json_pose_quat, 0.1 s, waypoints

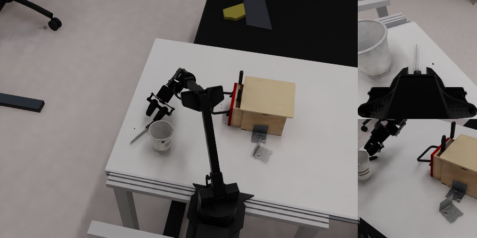R 285 248 48, -71 43 -56, 51 86 2, 27. Camera -529 -17 1118, 60 13 -79, 21 -98 -1
{"arm": {"position": [0.285, 0.248, 0.048], "rotation": [0.449, -0.228, -0.854, -0.129], "gripper": 0.027}}

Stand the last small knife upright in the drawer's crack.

{"arm": {"position": [0.284, 0.252, 0.029], "rotation": [0.448, -0.209, -0.862, -0.112], "gripper": 0.028}}
